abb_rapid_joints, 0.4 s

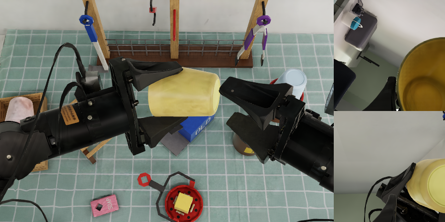R joints 49 54 -80 3 42 81, 184 -79 466, 60 77 -21, -6 -21 -98, 82. L joints -39 65 -76 -46 34 -76, 221 1 434, 44 -89 -14, 51 11 86, 72. Camera -4 -1 862, 41 2 -91, 2 -100 -2
T_ROB_R: MoveAbsJ [49.2,53.6,-80.4,3.4,41.9,81.0], vmax, fine, tool0;
T_ROB_R: g_MoveTo 81.6;
T_ROB_L: MoveAbsJ [-39.1,65.3,-76.4,-45.9,34.3,-76.3], vmax, fine, tool0;
T_ROB_L: g_MoveTo 71.6;

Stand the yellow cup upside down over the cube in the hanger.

T_ROB_R: MoveAbsJ [48.1,58.9,-78.8,7.0,35.7,79.0], vmax, fine, tool0;
T_ROB_R: g_MoveTo 81.9;
T_ROB_L: g_MoveTo 59.3;
